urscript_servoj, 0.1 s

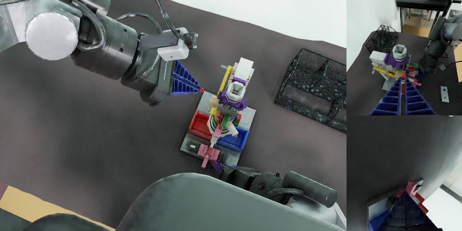R joints -13 -36 38 -101 -61 41 101, 308 -15 26, 20 68 -71, -31 73 61, 0. L joints -55 84 -51 -118 121 36 136, 369 73 306, 19 -80 -57, -97 -24 1, 9. Camera 114 21 892, 30 12 -95, 36 -93 0
servoj([-0.2223, -0.6198, 0.6615, -1.7567, -1.0607, 0.7188, 1.7659]) # right
rq_move(255) # right
servoj([-0.9529, 1.4626, -0.8928, -2.0678, 2.1089, 0.6229, 2.3668]) # left
rq_move(234) # left

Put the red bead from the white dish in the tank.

servoj([-0.9367, 1.3417, -0.7990, -2.0129, 2.0636, 0.6303, 2.3265]) # left
rq_move(247) # left
